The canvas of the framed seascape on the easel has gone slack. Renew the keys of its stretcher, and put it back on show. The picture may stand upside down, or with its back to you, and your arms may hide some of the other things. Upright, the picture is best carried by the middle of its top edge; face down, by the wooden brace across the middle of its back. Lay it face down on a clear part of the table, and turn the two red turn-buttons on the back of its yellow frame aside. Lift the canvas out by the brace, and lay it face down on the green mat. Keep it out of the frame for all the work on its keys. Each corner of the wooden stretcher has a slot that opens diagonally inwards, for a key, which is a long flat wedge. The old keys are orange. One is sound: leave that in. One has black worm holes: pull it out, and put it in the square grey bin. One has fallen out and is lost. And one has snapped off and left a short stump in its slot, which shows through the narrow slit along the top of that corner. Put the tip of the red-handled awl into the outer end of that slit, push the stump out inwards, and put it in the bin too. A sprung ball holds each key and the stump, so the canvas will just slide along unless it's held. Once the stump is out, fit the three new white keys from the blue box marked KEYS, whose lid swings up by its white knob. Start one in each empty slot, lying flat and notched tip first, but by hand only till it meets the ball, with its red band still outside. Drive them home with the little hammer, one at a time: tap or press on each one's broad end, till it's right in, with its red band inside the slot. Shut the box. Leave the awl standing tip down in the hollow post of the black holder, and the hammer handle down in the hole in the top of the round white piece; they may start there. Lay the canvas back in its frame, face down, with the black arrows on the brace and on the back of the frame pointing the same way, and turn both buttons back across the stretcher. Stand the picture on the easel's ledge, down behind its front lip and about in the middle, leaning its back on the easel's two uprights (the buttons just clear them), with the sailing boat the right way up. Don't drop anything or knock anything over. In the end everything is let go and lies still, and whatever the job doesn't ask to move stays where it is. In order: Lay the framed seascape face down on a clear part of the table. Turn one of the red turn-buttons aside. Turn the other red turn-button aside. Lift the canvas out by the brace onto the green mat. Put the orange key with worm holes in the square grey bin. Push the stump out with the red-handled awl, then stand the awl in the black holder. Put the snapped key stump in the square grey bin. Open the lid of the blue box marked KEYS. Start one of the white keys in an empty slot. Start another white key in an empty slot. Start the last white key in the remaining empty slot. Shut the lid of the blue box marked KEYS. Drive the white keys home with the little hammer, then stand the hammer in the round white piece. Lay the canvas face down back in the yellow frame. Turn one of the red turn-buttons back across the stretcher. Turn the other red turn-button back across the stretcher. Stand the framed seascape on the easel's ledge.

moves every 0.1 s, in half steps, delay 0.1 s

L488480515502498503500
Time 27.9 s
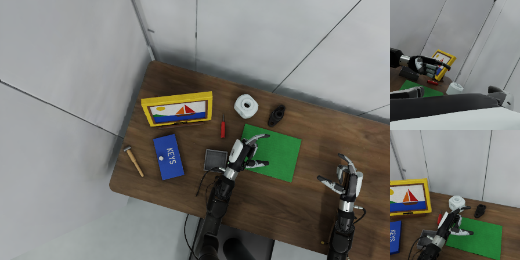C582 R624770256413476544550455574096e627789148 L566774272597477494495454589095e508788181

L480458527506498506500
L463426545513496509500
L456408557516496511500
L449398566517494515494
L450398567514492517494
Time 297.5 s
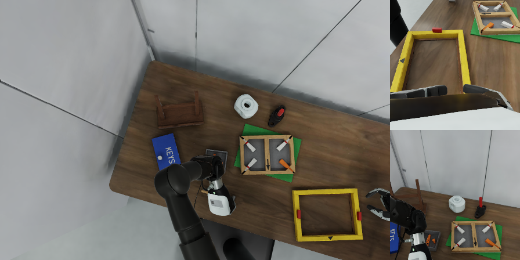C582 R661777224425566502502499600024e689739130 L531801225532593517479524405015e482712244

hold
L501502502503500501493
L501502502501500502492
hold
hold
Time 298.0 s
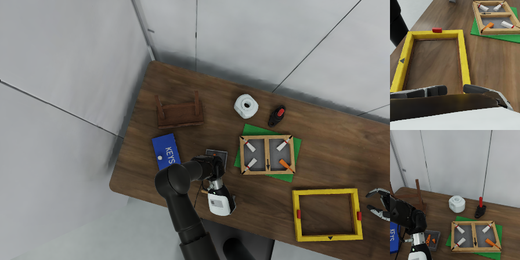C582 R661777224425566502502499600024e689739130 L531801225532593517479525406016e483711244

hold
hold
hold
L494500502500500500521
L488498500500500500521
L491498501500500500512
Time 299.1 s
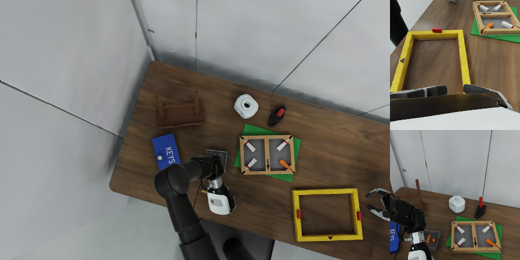C582 R661777224425566502502499600025e689739130 L531800226533593519480526406027e482710244

L493502497
L494502494
L494502494
L494502494
L494502494
L495502492
L495502492
L494502494
L495504496
L495480496498498501500
L494456494498496501500
L496452498497480499500
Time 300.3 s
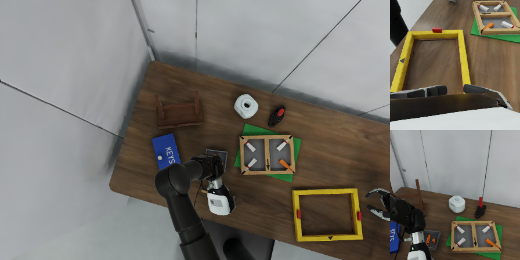C582 R661777224425566502502499600025e689739130 L530799225532593518480525405028e482709244

L497462507498464501500
L494476506498458501500
L494480502499460498500
L494484499497458499500e458482475
L493484497494458499500e458484475
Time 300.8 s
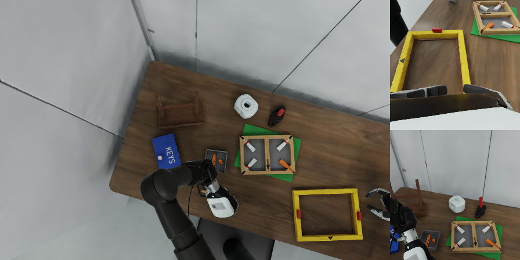C582 R661777224425566502502499600025e689739130 L530792226525594525508524403028e473703239

L492486498496460498500
L493486500498458497500
L493488497497458495500
L494488494497458492500
L494490494498460489500
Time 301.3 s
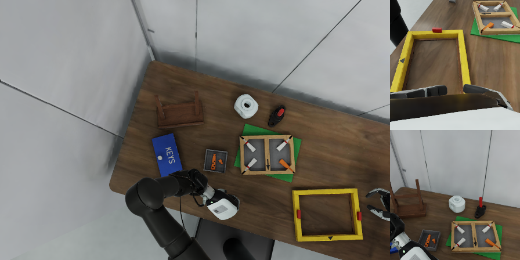C582 R661777224425566502502499600025e689739130 L530790227517594530542521412028e463701233

L493490493497460488500
L491494494496458486500
L490496495498458485500e445528447
L488500493498460485500e444534443
L487500491498460482500
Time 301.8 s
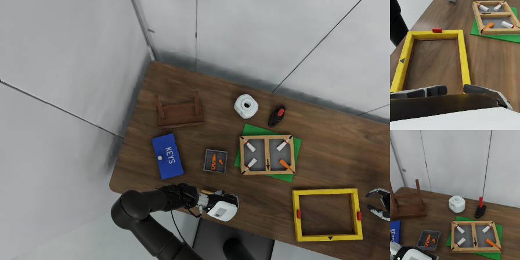C582 R661777224425566502502499600025e689739130 L529788227516592535570515430028e453705224

L488504489498460482500
L487504487498460482500
L491504487500462481500e452562421
L493506485500462478500
L489510486502460477500
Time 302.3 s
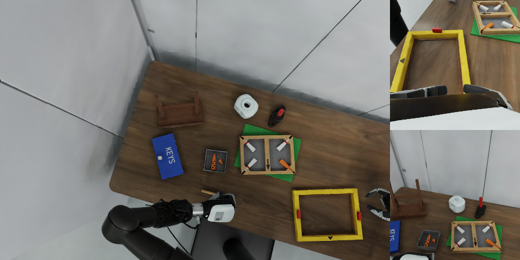C582 R661777224425566502502499600025e689739130 L529788228519588543589503455028e445715212

L485512484503458475500
L488512484505454471500
L489512486507452470500
L489512486508450469500
L487512487509450470500
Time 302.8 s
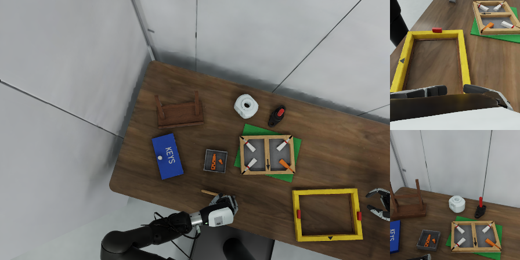C582 R661777224425566502502499600025e689739130 L529787227523581554596489476028e439733190

L487514487508450471500
L489516486505454471500
L497514488503458475500e569588352
L500510493499460477500
L503506493493458478500
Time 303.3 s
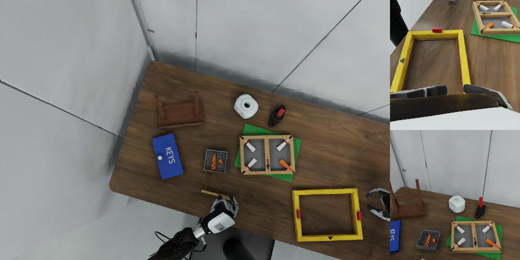C582 R661777224425566502502499600025e689739130 L529789226518572567595469507028e448756156

L502504496488458481500e583552399
L502502496483460485500e586542407
L502500496480462487500
L502498499475464487500
L503496498475468487500e587528440
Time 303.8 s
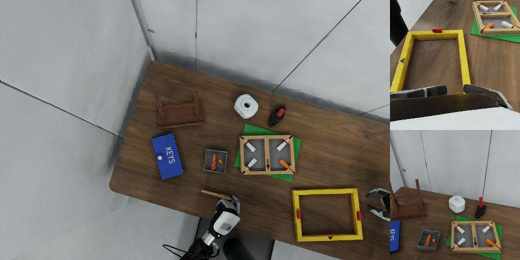C582 R661777224425566502502499600025e689739130 L529792226505579561583463541028e466767136

L504494500476468489500e599528439
L500496500475466490500
L499496503475466490500
L502494503477468491500e599526480
L505492504476468489500e605528490
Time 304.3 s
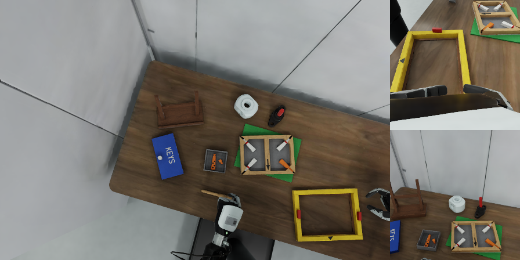C582 R661777224425566502502499600025e689739130 L529794225496591540567473569028e485774127

L503492505476466489500
L503490508479466490500
L508490509479468490500
L508492509478468488500
L508492509478468488500e581528555
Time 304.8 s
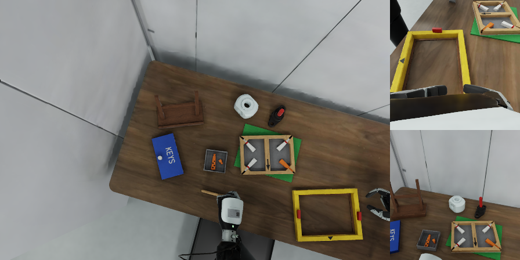C582 R661777224425566502502499600025e689739130 L529795225493598516544488589028e507780129

L506490510482470490500e567524560
Re499500498 L510488512493486493500e526518545
L510488512493488493500
L503494508495490496500
L503492508501494497500
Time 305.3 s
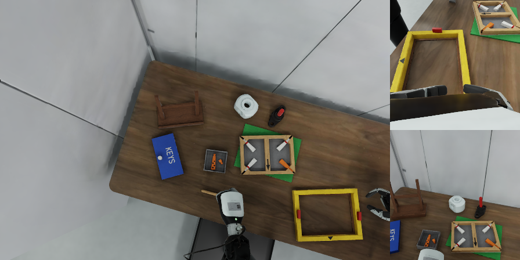C582 R661777224425566502502499600025e689739130 L530795225497600501526500596028e519784138

L500494504
L498496504
L498496504
L498496504
L497498502
L497498502
L497498502
L497498502
L497498502
L497496502
L497498502
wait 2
L497512502
L497524502
L497522499
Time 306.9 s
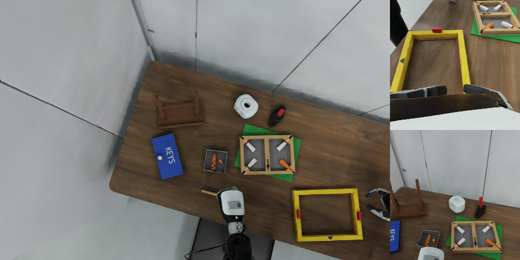C582 R661776224425566502502499600025e689739130 L530795226498600502525498597028e521784139

L495524496
L496520498
L496522498
L496514498e479500497
L496514498e480500499
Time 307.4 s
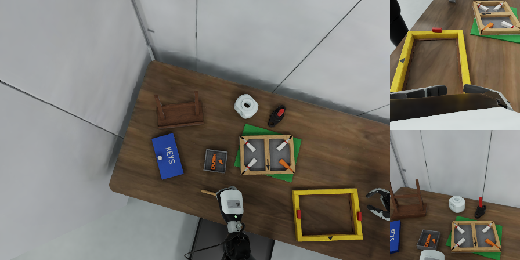C582 R661776224425566502502499600025e689739130 L530799226498600502524499597029e519784137

L497516499
L499514498
L499506498
hold
L497504499500502500489
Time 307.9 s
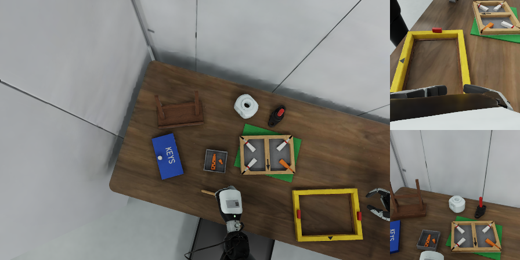C582 R661776224425566502502499600025e689739130 L529801226498600502524499597029e517784137

L494506499500502500489
L494508499499502503487
L496506500499500503492
L497506499498500501485
L497506499500500500488
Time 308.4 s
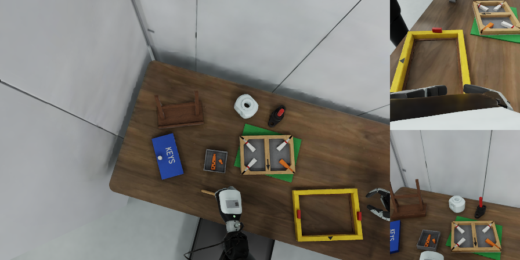C582 R661776224425566502502499600025e689739130 L529802226498600502525498597016e516784137

L497506499500500500489
L497504499498500501489
L497506499498500501489
L496506498
L496506498
L497506499
L497504499
L497506499
L496506498
L496506498
L497506499
L497506499
L497506499
L496506498
L496506498
R481504515501498497500 L499484498
R461508532501494494500 L501462497
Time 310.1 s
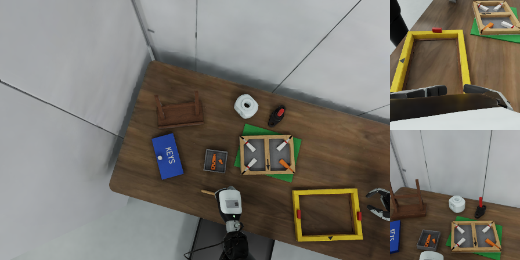C582 R661777225425566502502499600025e689739131 L529802226498600502525499597016e516784137

R441508545503488493496 L500456504503502501490
R432504553505486492495 L502456518508504497490
R433502555505486492500 L500464519506504498490
R431502556505486492500 L502470532511508502490
R434504556505486492500 L503474546516512506490e489510531
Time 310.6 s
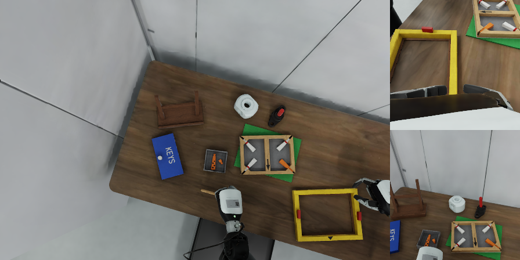C582 R649780234430571498495498600025e686746143 L529795228497600502527498596016e517785142

R432504558503486493500e468538575 L503476553517514508490e483510532
R455502538502492496500e472534549 L503484534512508504490
R453502537503492498493 L509484537512512507490
R451504543503490493493 L517482546514516510490
R440504555502488492500 L522478557518520513490
